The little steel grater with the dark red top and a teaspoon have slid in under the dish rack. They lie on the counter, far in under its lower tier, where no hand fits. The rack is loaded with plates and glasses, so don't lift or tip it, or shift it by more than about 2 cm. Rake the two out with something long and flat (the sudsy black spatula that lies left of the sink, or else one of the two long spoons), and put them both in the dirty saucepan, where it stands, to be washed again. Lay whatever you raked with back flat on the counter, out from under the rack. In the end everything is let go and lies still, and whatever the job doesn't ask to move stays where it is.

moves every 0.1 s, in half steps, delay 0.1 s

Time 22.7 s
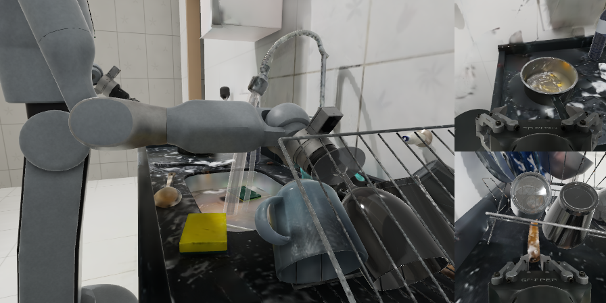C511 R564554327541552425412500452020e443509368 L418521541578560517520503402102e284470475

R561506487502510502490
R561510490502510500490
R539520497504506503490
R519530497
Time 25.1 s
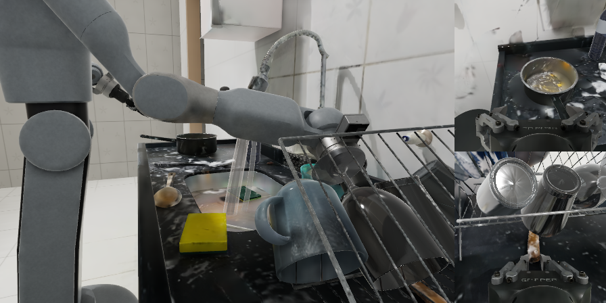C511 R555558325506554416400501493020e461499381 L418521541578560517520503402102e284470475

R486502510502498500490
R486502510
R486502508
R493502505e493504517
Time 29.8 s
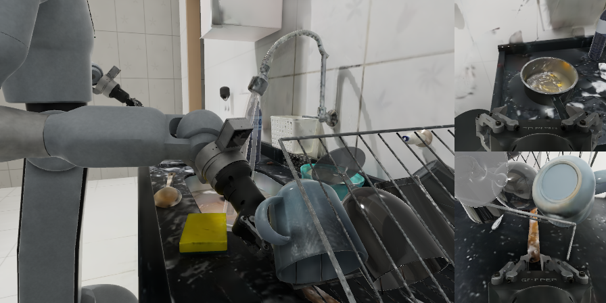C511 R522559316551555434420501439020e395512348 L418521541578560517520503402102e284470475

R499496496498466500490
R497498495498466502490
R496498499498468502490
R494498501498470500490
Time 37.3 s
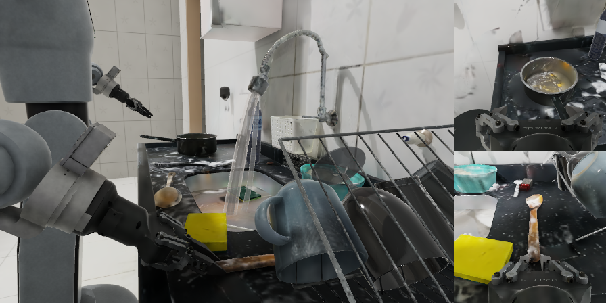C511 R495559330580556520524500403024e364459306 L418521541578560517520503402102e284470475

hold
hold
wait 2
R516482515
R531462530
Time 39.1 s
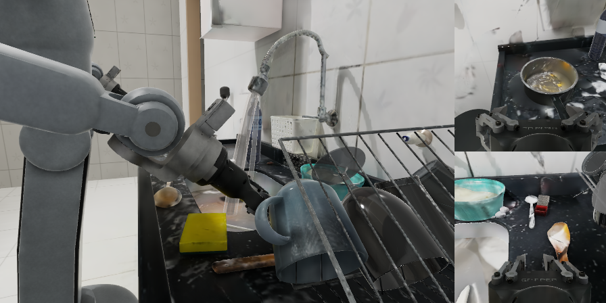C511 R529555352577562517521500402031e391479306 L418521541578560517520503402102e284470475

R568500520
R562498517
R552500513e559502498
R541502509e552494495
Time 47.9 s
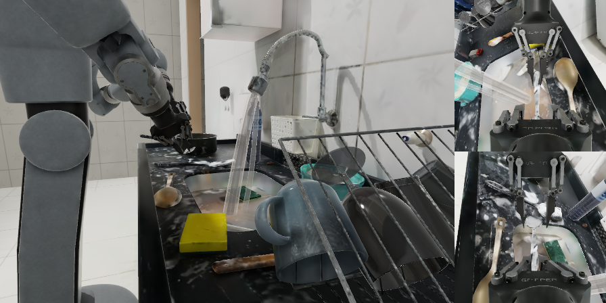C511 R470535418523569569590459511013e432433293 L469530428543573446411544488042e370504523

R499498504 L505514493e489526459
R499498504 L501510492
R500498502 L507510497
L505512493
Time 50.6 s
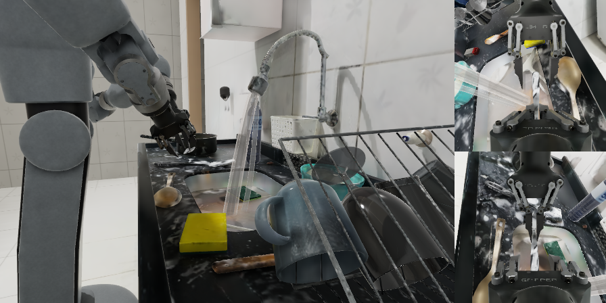C511 R469535418523569569590459511052e433433293 L471536425542573447410543488009e368510512

hold
hold
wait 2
R507502471500504500500 L497498516500498502492
R512502441502508502500 L496498532
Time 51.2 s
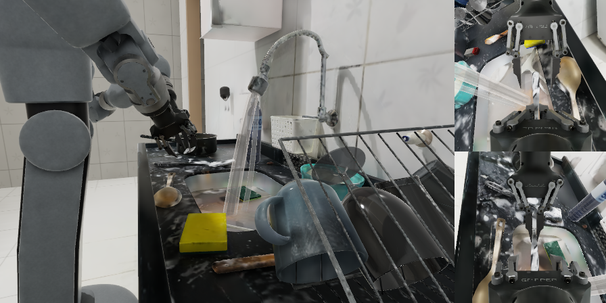C511 R469535417522569569590459512055e429433292 L471536426543573447411543488009e368509513

R517504448500508502500 L495500528
R527508450501520504500 L493500539501498504492
R534508445505532507500 L490498557501496508492e481494515
R535514439506538509500 L493496576501494508492e478490522
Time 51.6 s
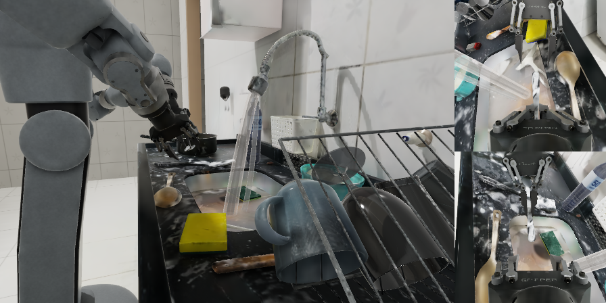C511 R473535408528568568592461502055e416435290 L471535433542574448410541486009e366508516

R534512447505536509500 L491496572501496506492
R523512463503524507500 L493498552
R522510465503524505500 L493498550501498506492
R530510457505530507500 L489496559499496508492
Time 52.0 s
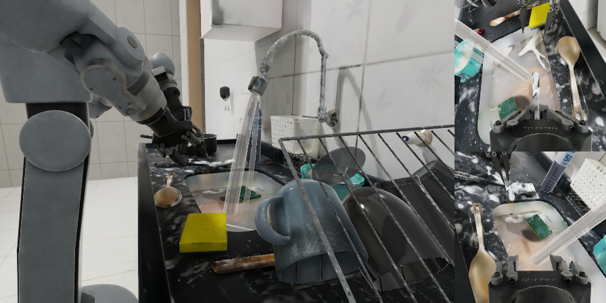C511 R480537399539567563592467478055e406437289 L469534446539576449408537484009e362505522

R523510463503524507500 L496498556501496504492
R529510464503524505500 L494500554501496504492e488472543
R536510460505530505500 L489500561501496508492e487464550
R527510464503524505500e469522505 L497502560503496505492
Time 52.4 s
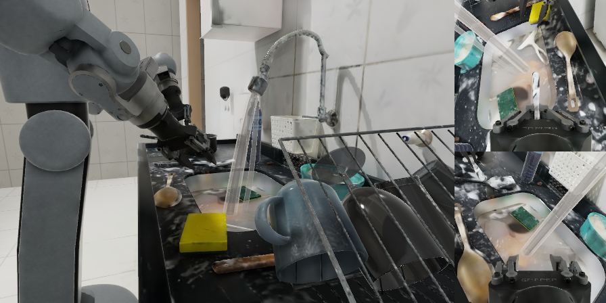C511 R486539391548567557587472459055e401439290 L468534459538578451408534482009e360501528

R530510467503524505500e473526505 L497500552501496504492
R544510461507530505500 L491500561501496508492
R536508468506524503500 L494502556501496506492e491464541
R540510467504524503500 L496500554501496504492e490458545
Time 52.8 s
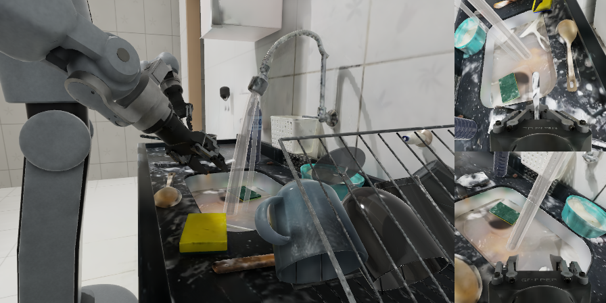C511 R492540386554567551580476446055e397444291 L468533468537579452407531480009e358497533

R549512464505530505500 L492500566501496506492
R542510469506524503500 L494500554501496506492
R546510472506522503500 L496500556501496506492
R557512465506530503500 L491498559501496506492e489456539
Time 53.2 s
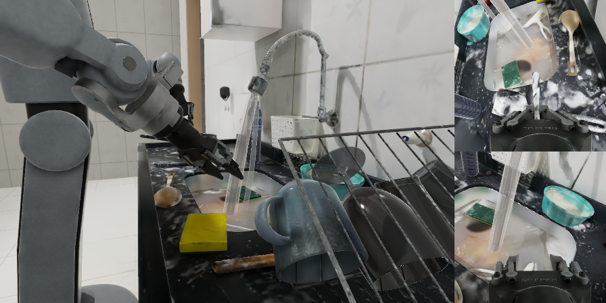C511 R501542379561567543569482430055e396450292 L466533479535581452406527478009e355489541

R550508470504524501500 L498500559501494504492e491452541
R547508476506522501500 L496500556503496505492
R559512468508528501500 L490502555501498508492
R556510471506524501500 L494500556501496506492
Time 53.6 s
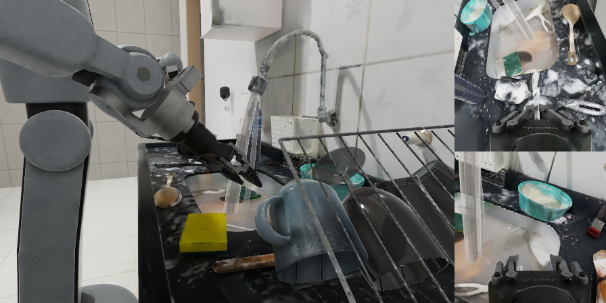C511 R511543374567566535557485419055e398456294 L466532490534582454406525475009e354483546

R558510474506524501500 L496500556501496506492e493460527
R566510473506526501500 L494498556501496506492e494452532
R563510475506524499500 L497500562503494507492
R563510475506526499500 L494502556501494508492
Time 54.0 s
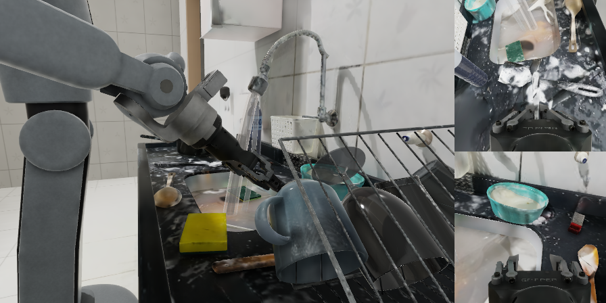C511 R523545369572565525542489410055e401466297 L465532502532584456406522473009e353476551

R566514471508528501500e537540519 L492504557501494508492
R565510475508524499500e544532516 L493502560501494508492e498462520
R568508473504524499500 L494502558500494510492e502460523
R568510473506526501500 L495506564502492511492
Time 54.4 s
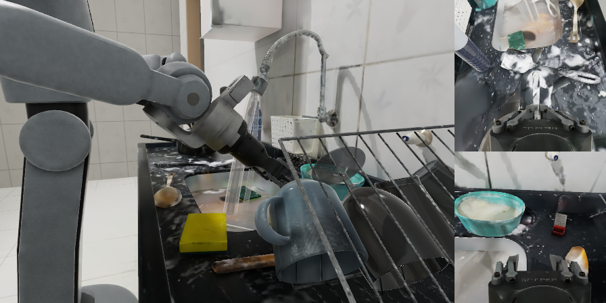C511 R536547363575564515525494403055e408474301 L464532512529585457406517469009e353471553

R565510477508526501500 L492506555502492513492
R565512475506524499500e546528525 L493508552502490513492
R561514478506520499500e550516517 L494508546502490513492e512472514
R555512477502514500500 L493510537500492512492e511468516
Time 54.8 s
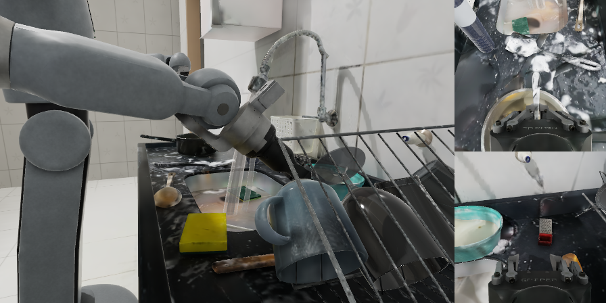C511 R549549359577564505507499400055e415483307 L463533523525588460407510464009e354468555

R544510481502512500500 L496508536500492510492
R526508488502508500500 L496506522501494506492
R520512491e522494500 L495504515501496506492
R520512491e525486494 L496504513501498506492e506478509
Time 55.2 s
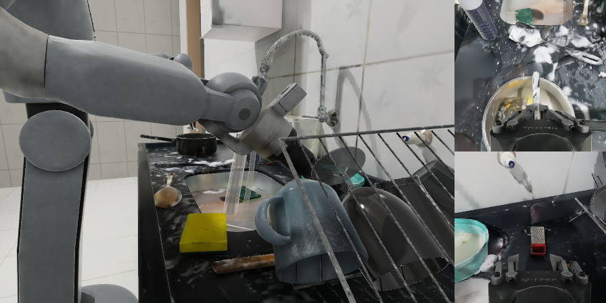C511 R557551356577564501500501400055e422485310 L463534529522590461408505460009e356463558

R521508487 L498504514499496504492e506472511
R516506493 L495504515501496504492
R513506494 L494504511
R513506494500502500500 L497504508499498504492
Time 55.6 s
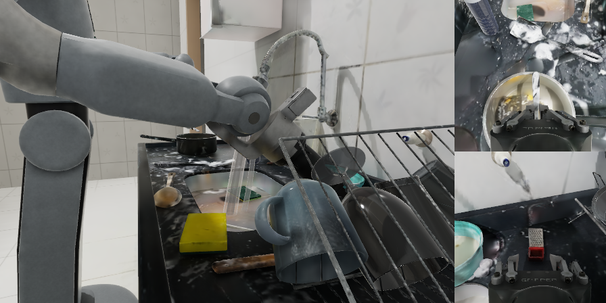C511 R560551355577563500500500400055e425483309 L463534531521590462409504459009e357460559

R511508494e517488495 L497504508e505482507
R511508496e519484493 L496504509499498504492e506476509
R510506492 L496502511
R505502495 L497502506
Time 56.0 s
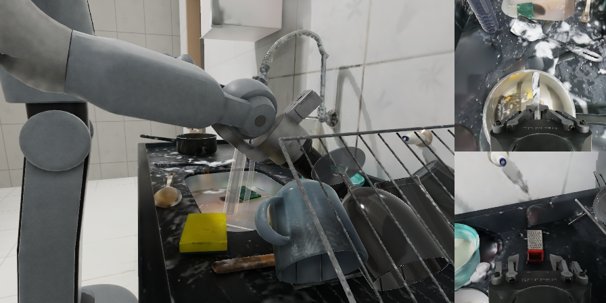C511 R563552354577563500500500400055e427482309 L463535533519590462409502458009e358458560

hold
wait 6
R506510499
R510518500
R512520500
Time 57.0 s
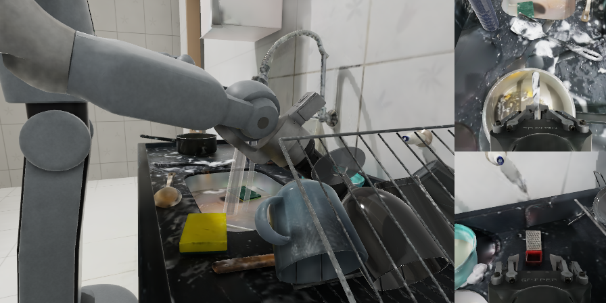C511 R563554353577563500500500400055e428482310 L462535533519590462410501457009e358458560

R510518502
R508510501
R506508501
R506510503e510496500
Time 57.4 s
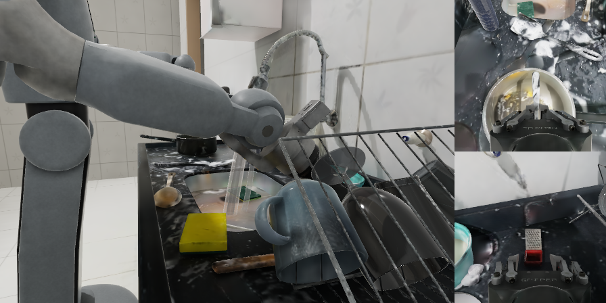C511 R565556353577564500500500400055e430484311 L462535533519590462410501457009e358458560

R506512503e510496502
R506512499
R506506499
R502504502
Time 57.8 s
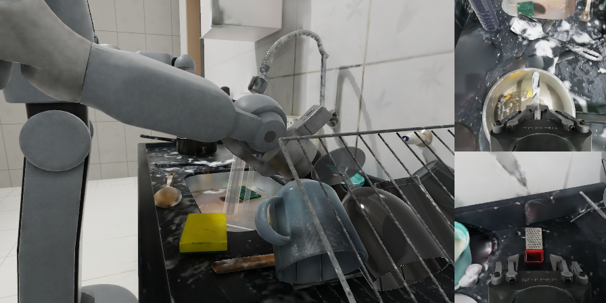C511 R566559353577564500500500400055e431484312 L462535533519590462410501457009e358458560

hold
hold
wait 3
R500498500500500500460 L500524502
R500498500500500500460 L500550502
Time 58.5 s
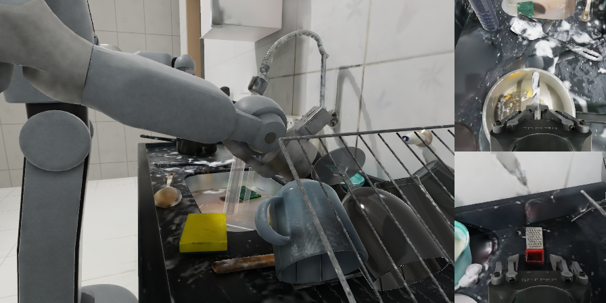C511 R566559353577564500500500400050e431484312 L462535533519590462410502457009e358458560

R500498500500500500460 L496570501
R500498500500500500470 L496568501
R500498500500500500470 L497556504
R500500500500500500470 L500538502
